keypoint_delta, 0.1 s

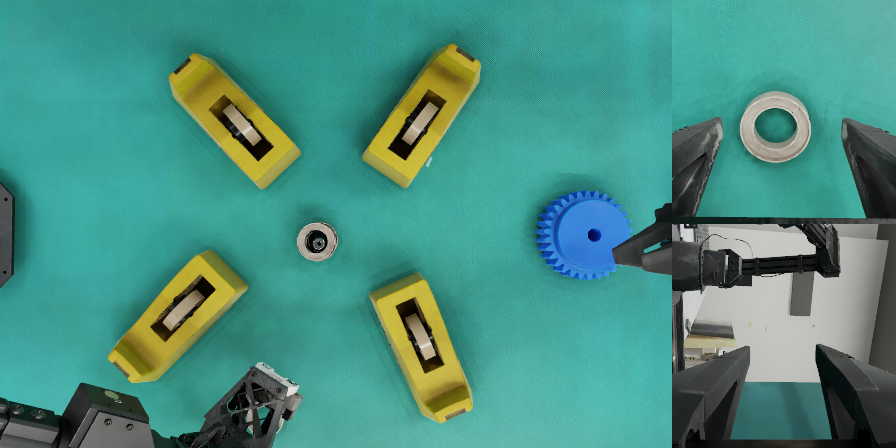R 239 488 -16, -96 -12 -24, 14 -99 -7, 37. L -80 690 -206, 20 97 -12, -48 0 -87, 64. Camera 722, 0 100 2, 100 0 0

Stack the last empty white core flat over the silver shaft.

R498503501501507501500498502 L498513506507500507498499496
